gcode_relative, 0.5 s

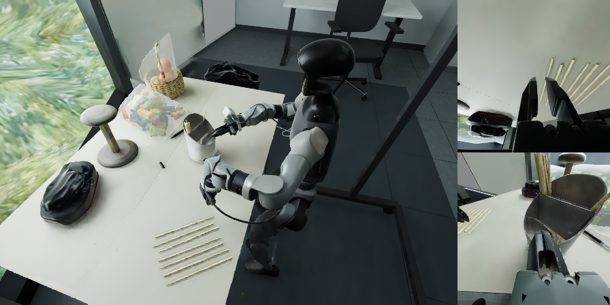R 346 1 118, 76 61 -23, 62 -78 0, 0. L 270 263 66, 15 7 -99, -69 72 -6, 13. Camera 77 655 757, 21 -66 -72, -95 -30 0

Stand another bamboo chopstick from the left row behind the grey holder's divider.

T1 G91 G1 X-0.4 Y0.0 Z0.0
T2 G91 G1 X-9.0 Y6.2 Z-16.8 A1.4 B2.4 C-3.4 S14.3
